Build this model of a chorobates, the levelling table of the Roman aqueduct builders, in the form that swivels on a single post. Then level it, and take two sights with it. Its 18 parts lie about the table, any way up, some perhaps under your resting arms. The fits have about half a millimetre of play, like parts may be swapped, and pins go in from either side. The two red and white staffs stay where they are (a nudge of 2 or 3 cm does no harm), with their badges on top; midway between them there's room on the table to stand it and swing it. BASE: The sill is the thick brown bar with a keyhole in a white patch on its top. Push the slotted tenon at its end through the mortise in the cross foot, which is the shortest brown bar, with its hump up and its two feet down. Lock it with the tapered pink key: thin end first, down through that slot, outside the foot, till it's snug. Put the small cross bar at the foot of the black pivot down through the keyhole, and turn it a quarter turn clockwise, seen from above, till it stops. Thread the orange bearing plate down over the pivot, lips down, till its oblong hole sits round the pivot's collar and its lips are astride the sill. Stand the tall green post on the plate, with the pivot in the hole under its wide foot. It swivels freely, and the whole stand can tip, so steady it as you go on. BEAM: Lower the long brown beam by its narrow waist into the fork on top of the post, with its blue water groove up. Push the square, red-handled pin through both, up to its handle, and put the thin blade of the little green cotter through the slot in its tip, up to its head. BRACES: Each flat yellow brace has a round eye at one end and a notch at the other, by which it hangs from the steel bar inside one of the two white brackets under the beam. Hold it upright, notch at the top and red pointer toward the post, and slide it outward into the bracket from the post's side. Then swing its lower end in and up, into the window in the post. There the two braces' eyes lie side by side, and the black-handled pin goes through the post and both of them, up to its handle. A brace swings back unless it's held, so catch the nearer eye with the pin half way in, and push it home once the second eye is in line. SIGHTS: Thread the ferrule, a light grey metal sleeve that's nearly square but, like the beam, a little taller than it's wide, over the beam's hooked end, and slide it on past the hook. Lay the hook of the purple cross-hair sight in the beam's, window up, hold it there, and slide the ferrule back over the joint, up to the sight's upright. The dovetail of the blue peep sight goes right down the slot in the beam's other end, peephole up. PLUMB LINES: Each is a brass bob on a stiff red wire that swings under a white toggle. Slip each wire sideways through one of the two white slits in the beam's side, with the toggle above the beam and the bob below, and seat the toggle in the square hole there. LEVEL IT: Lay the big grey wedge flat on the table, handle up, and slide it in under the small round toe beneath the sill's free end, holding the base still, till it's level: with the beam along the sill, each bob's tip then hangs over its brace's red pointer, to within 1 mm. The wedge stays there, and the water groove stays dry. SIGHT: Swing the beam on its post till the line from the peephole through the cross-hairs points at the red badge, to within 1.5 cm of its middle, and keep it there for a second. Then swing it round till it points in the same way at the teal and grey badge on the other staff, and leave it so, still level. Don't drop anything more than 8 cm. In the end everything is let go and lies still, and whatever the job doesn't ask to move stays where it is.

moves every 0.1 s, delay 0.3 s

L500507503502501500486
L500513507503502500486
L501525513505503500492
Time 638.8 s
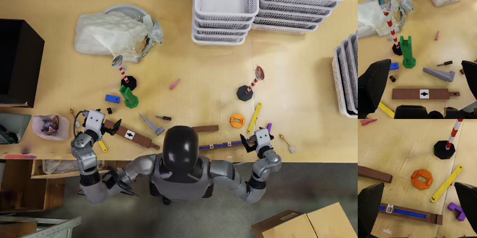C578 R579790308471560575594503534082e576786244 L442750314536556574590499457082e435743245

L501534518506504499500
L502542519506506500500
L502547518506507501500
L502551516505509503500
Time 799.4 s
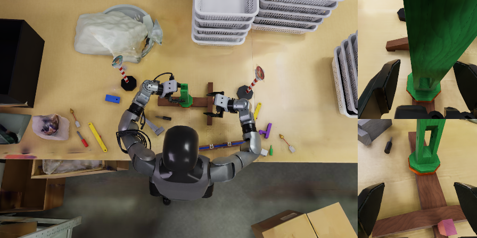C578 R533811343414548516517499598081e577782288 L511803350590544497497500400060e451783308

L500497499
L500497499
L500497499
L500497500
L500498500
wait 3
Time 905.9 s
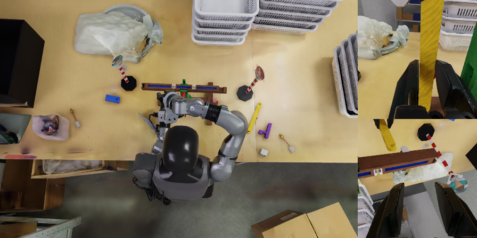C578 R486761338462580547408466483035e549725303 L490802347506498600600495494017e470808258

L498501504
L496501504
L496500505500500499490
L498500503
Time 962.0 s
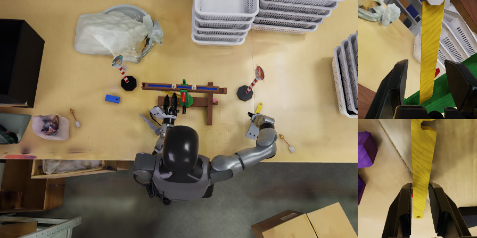C578 R596835330510597524409500541017e584757288 L495798349506500600567426496042e472809263

R497489500e501494498 L499498486e490498491
R498491501e501496498 L500497491e490499497
R496488502500502503490 L500496486502501501500
R491484504501506509490 L498496486502504503500
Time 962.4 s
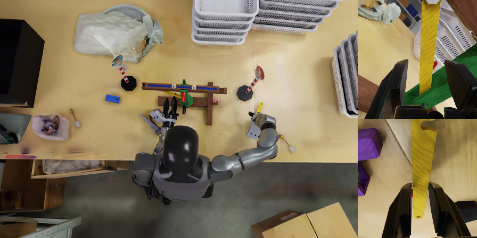C578 R596831329510597523409500541017e584754287 L495798345506500600567426496042e469808260

R487482504500509515490 L497493491503507506500
R481482505499513522490 L499488498506512509500
R477480506499516525490 L499489499506515511500
R472478506498518528490 L500488498508519514500
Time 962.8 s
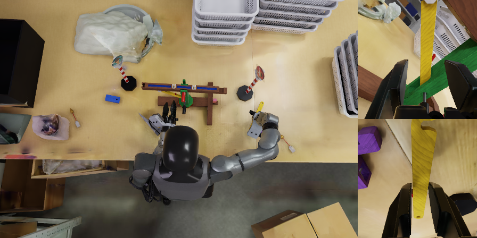C578 R594827329505598521411495545017e584753287 L494797341509499600569428493042e464807257

R470477506499520529490 L502488496509522516500
R470477507499519527490 L504489494510524518500
R471479506499519525490 L506489493510525518500
R474481505498519522490 L507490491511525518500
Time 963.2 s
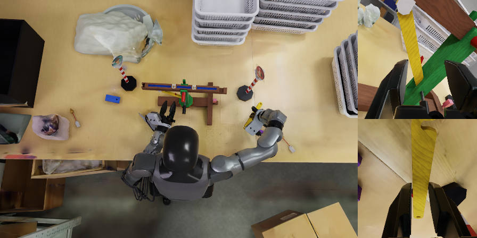C578 R588821330483597519426475562017e584753288 L495794340530493595576441471042e453803260

R474481505498519522490 L508491489511524518500
R471481505498521523490 L507493488511524518500
R468481505497523524490 L507493489511524518500
R467481504497526525490 L505493489511524518500
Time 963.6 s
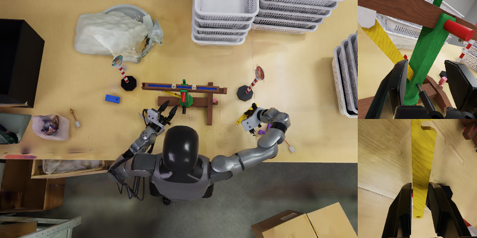C578 R579815331463590523451460578017e584753287 L498791337561493579573465441042e439795265

R464481505497526525490 L503494489511524519500
R464483505497527524490 L500494491509520517500
R465483505497528523490 L498494494508517514500
R466485504498528522490 L496494497506512511500
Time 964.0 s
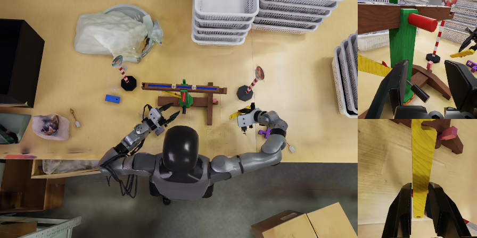C578 R570809332449579533487455588017e586749280 L502789331584500555555489417042e432786271

R465487503498528521490 L495495500506509509500
R466488503498529520490 L495495501505507507500
R467489503499529519490 L495495502504505505500
R470491502499529518490 L495496503503503504500
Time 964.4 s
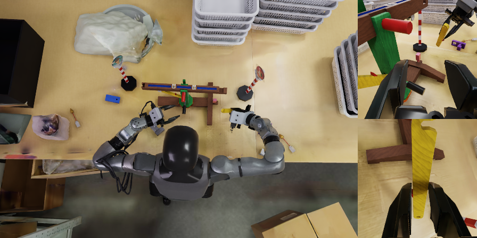C578 R560804334445567550528459587017e587745273 L503787327593511535535504406042e429779276

R470492502500527517490 L495496503503502504500
R473494501501526516490 L495496505502501503500
R473495500502524515490 L495496505
R479497500502523514490 L496497506
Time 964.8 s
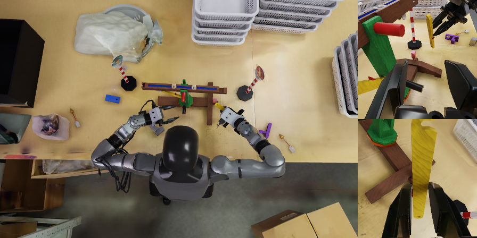C578 R551801336454556569565468569017e587744271 L502786326595515528527509404042e428776277

R480497500502522513490 L496497506
R483497500503521512490 L496498506
R484497500504521511490 L496498505
R484496501506520511490 L496497505
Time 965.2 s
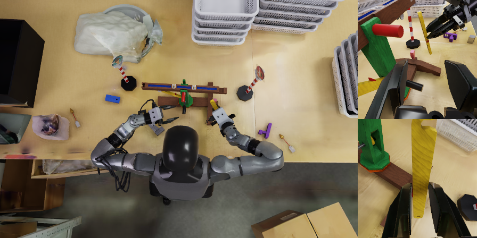C578 R543800337469548582586479545017e586748278 L502786326595516526525510404042e428775278

R486495502507520511490 L496497505
R487495501507517510490 L497497506
R490495502507516509490 L497497505
R491496502507512506490 L497497505
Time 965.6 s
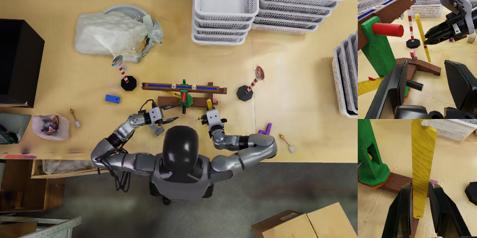C578 R538801336485542589597488521017e583757289 L502786326595517526525509404042e428775278

R492496503507510504490 L496498505
R490498503508508501490 L496498505
R487500503508507499490 L496498505
R490494510509505498490 L496498505
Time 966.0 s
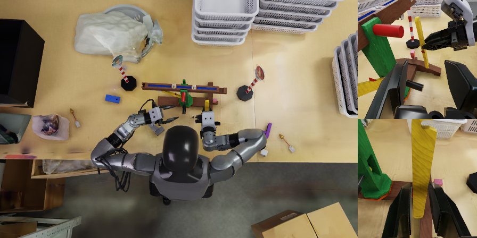C578 R535802337500536593600494503017e577768296 L502786326595516526525510404042e428775278

R493486517510504498490 L496498505
R496486517507501499490 L497497505
R496491513503500501490 L497497506502498500500
R497493510e499505496 L497497506
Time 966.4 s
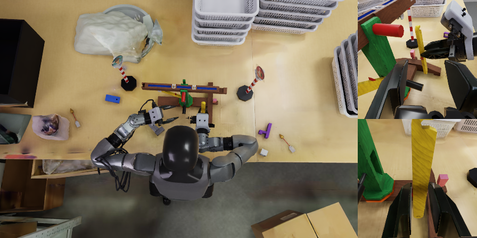C578 R532805337508531595600492494017e573782292 L502786326595517526525509404042e428775278

R497495508e499508493 L496497505
R497494505 L496497505
R496491504503499502490 L496497506502498501500
R495493501502499502490 L496496506502498501500
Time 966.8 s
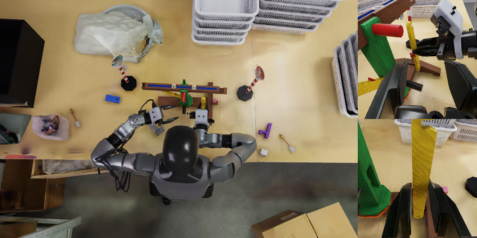C578 R532804341510529595599491492017e572783293 L502786326595516526525509404042e428776278

R495494500502499503490 L496497506502498501500
R495494500502498503490 L496497506502498501500
R496494500502498503490 L496497505
R496494500501499503490 L496497505
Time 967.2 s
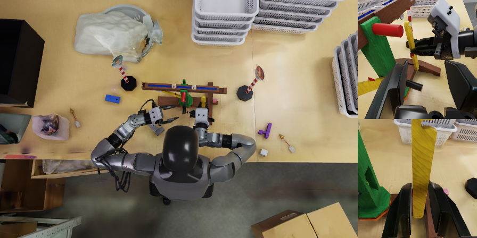C578 R532803342511528595599490492017e572784292 L502786326595516526525509404042e428775278

R496494500 L496497505
R496495500 L497497505
R495495499501499502490 L497497505
R495494500502498502490 L497497505
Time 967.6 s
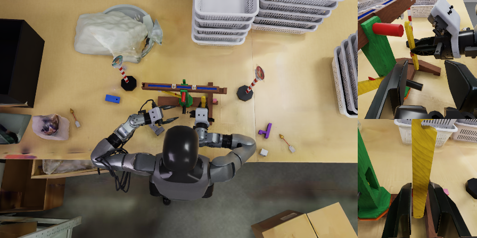C578 R532803343510528595599491492017e572784292 L502786326595516526525509404042e428775277

R496494500502498502490 L497497505
R496494500502498502490 L497497505
R496494500502499502490 L497497505
R496494500502499503490 L497498505
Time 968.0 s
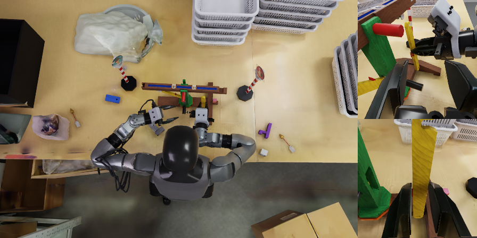C578 R532803342511528595599491492017e572784292 L502786326595516526525509404042e428775277

R495494500501499503490 L497498505
R495494499501498503490 L497498504
R496495499501498502490 L497498504
R495494500502498502490 L497498504
R496495500502499502490 L497498504
R496495500501499502490 L497498504
R495495499501499503490 L497498504
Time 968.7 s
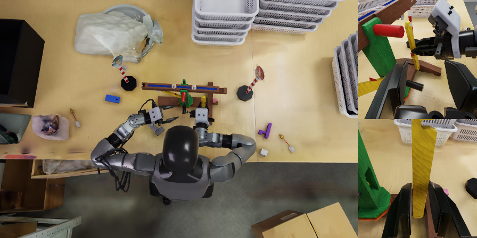C578 R532803343510528595599491492017e572784292 L502786326595516526525510404042e428775278

R495495499501498503490 L498499504
R495495499501498503490 L498500502
R495495499501498503490 L499500501
R495495499501499503490
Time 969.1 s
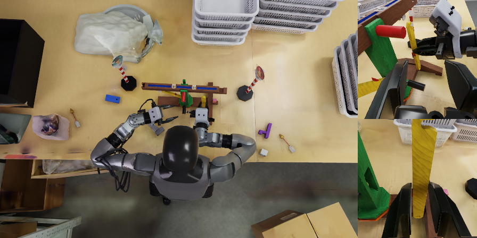C578 R532803343511528595599490492017e572784292 L502786327595517527526511404042e428775278

R496495499501499503490
R497496500
R497496500
R497496500
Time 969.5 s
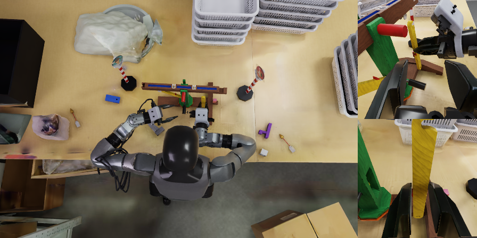C578 R531803342510528596599491492017e572784292 L501786327595517528526510404042e428775277

R497496500
R497496500
R497496500
R497496500
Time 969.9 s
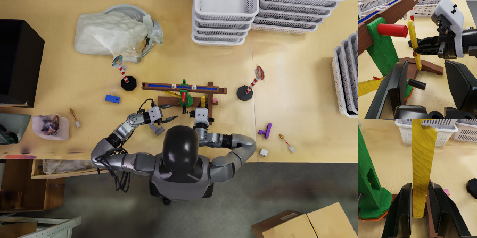C578 R531803342510528596599491492017e572784292 L501786327595517528526511404042e428775277

R497497500
R498498500
hold
hold
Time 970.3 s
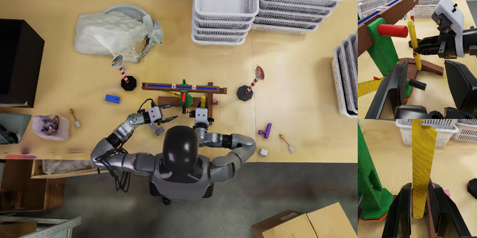C578 R531802342509528596599492493017e572784292 L501786327595517528526511404042e428775277

hold
R500499503
R500498506
R501499508
R502499508501501500490
R502500506e499506495
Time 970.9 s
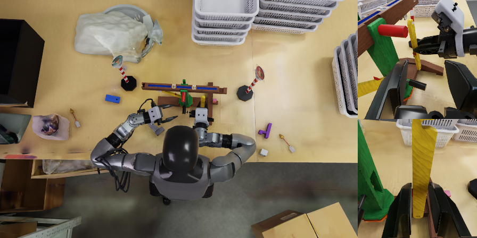C578 R531802343509527596600493493017e572784292 L501786327595517528526511404042e428775277

R502500506e499507494
R502498506
R502497507
R501498506
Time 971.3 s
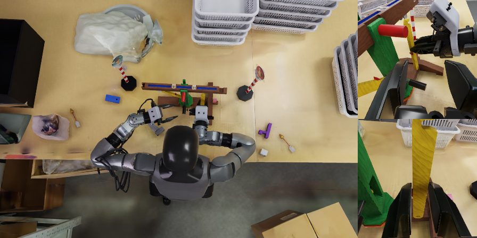C578 R531802345509528596600494493017e572784292 L501786327595517528526511404042e428775277

R501499506
R501500505e499505496
R501500504501500500490e499506495
R502499504
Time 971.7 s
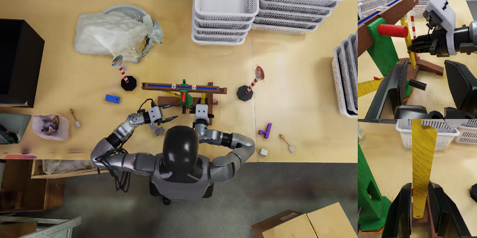C578 R531801347509527596600494492017e572785291 L501786327595517528526511404042e428775277

R503497506
R503499505
R504499505
R504499505
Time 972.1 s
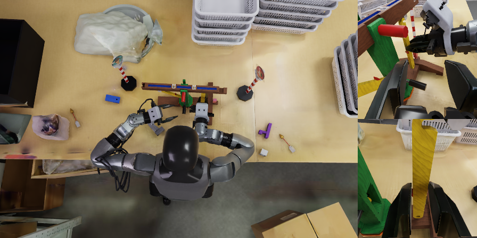C578 R531801348508526596600494493017e571786291 L501786327595517528526511404042e428775277

R504499505
R503499504e500504496
R503499503e500504495
R503499502
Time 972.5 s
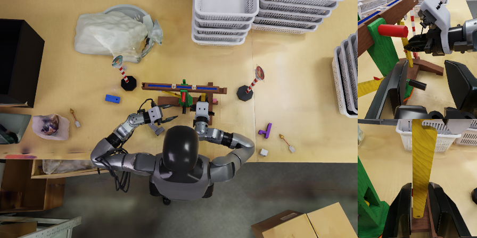C578 R531801349508526596600494493017e571786291 L501786327595517528526511404042e428775277

R502498502
hold
hold
hold
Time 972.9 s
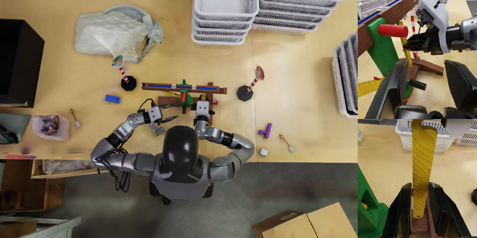C578 R532801350508526596600494493017e571787290 L501786327595517528526511404042e428775277

R503500500
R504500500
R504500500
R504499500
R505499499
R504499499
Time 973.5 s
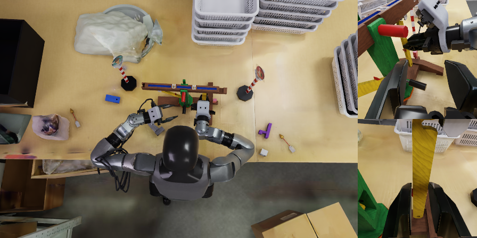C578 R532801350509526596600494493017e572787290 L501786327595517528526511404042e428775277

R504499499
R504499500
R504499500e502503494
R502499500e500504495
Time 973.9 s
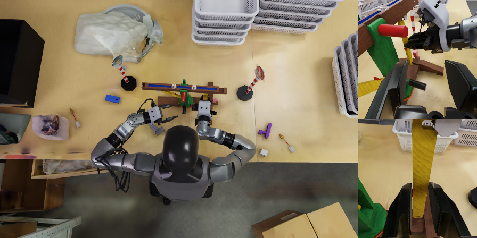C578 R534801350509526596600493493017e573786289 L501786327595517528526511404042e428775277

hold
hold
hold
hold
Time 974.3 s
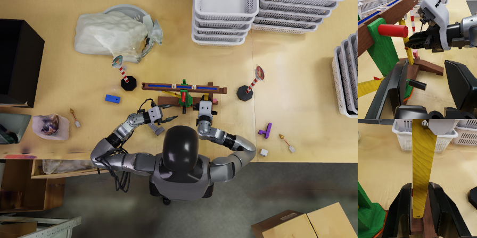C578 R535801350509526596600494493017e573787288 L501786327595517528526511404042e428775277

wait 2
R502500500
R503500500
R504500499
R504500500
R505500500
R506500500
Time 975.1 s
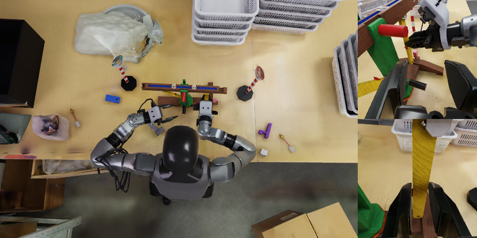C578 R535801350509526596600494493017e573787287 L501786327595517528526511404042e428775277

R506499500
R505499500
R503500500
R502501500
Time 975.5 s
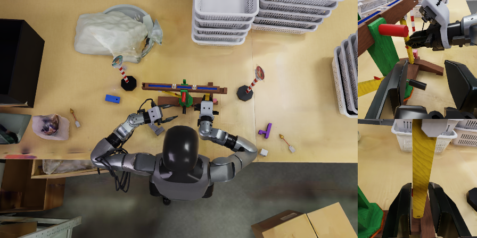C578 R536800350508526596600494493017e574786286 L501786327595517528526511404042e428775277

hold
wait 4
R499500500500500504490
R496500500500500507490
R494500501501500510490
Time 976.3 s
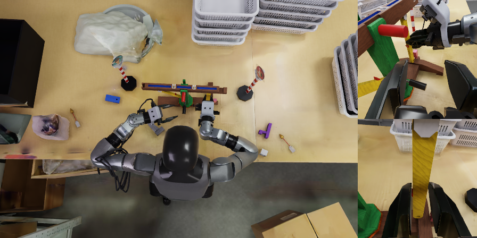C578 R537800350508525596600494493017e575786286 L501786327595517528526511404042e428775277

R494500501501500511490
R495500501501500510490
R495499501501500510490
R494498501501500510490
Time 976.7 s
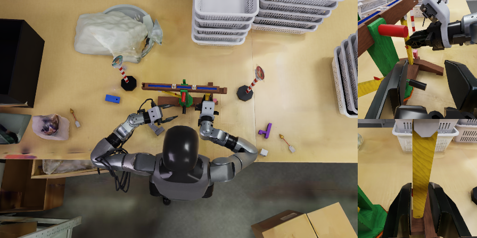C578 R535801350506526596600502493017e574787285 L501786327595517528526511404042e428775277

R495498501501500510490
R496499500500500507490
R497499500500500507490
R496499500500500508490
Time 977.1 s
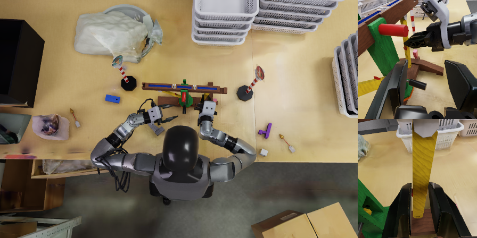C578 R534800350503526597599514494017e574789284 L501786327595517528526511404042e428775277

R496499501501500507490
R496499501501500508490
R496499501501500508490
R497499500500500507490
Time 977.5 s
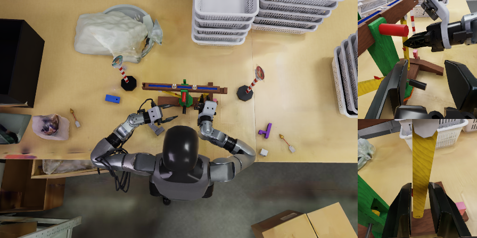C578 R532800350500526597597523494017e573790283 L501786327595517528526511404042e428775277

R496499500500500507490
R496499500500500508490
R496499500500500507490
R496499500500500507490
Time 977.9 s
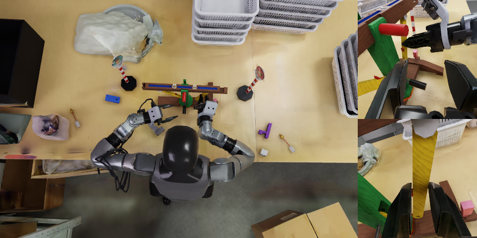C578 R531800350498525597595531494017e572791282 L501786327595517528526511404042e428775277

R495498500500500508490
R496499500500500508490
R498499500500500505490
hold
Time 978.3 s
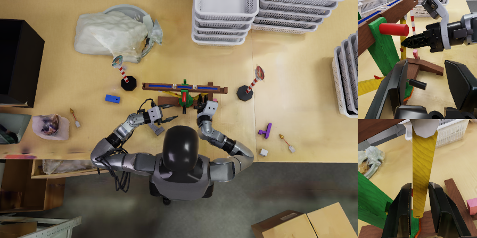C578 R530800350496524597592538494018e572792282 L501786327595517528526511404042e428775277

hold
hold
R498500500500500502490
R498499500500500504490
